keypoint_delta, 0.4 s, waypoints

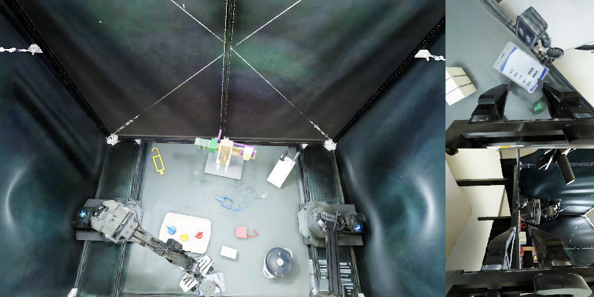R 135 1221 -180, -91 1 41, 0 -100 1, 26. L -45 1215 -33, 30 91 -29, -70 0 -71, 62. Camera 1227, 3 90 44, 100 -3 0

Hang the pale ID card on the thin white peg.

R500500500500496500500505500 L512503506504502506496502501
